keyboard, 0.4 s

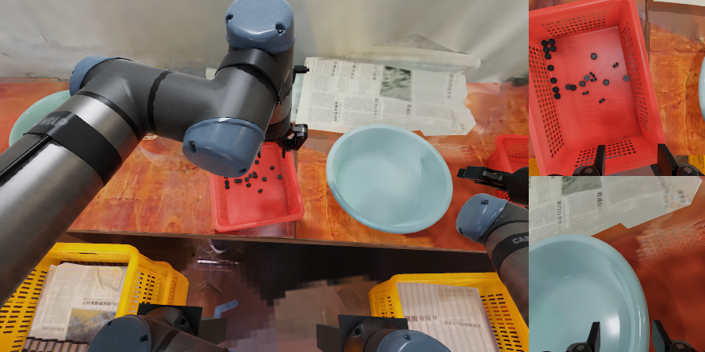R 465 581 288, -15 80 58, 93 31 -19, 48. L -2 492 308, 3 99 10, 100 -2 -6, 48. Camera 761, -3 89 45, 100 3 0

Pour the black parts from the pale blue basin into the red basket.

R> r2 L> a6 x1
